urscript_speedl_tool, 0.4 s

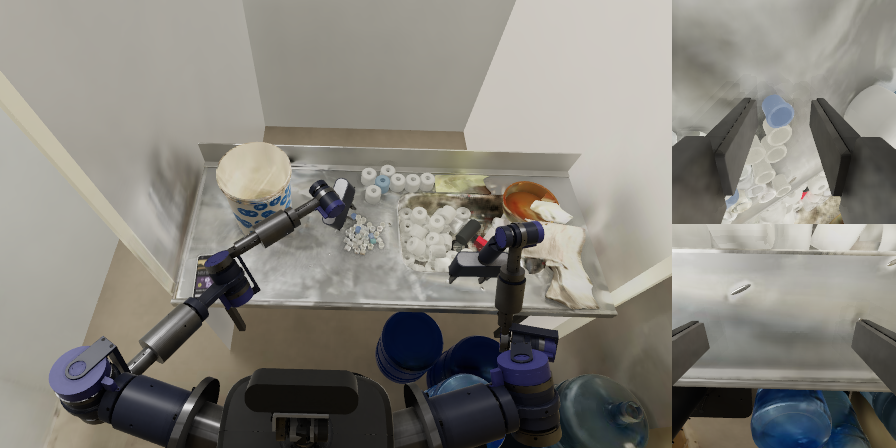R 439 1194 519, -1 100 5, 100 1 0, 90. L 75 1218 788, 36 88 30, 33 -42 85, 32. Camera 1377, 1 85 52, 100 -2 0

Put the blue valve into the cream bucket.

speedl(in_tool([0.000, 0.000, 0.000, 0.00, 0.00, 0.00]), a=5) # right
rq_move(1) # right
speedl(in_tool([0.002, 0.001, 0.015, -0.01, 0.00, 0.00]), a=5) # left
rq_move(165) # left
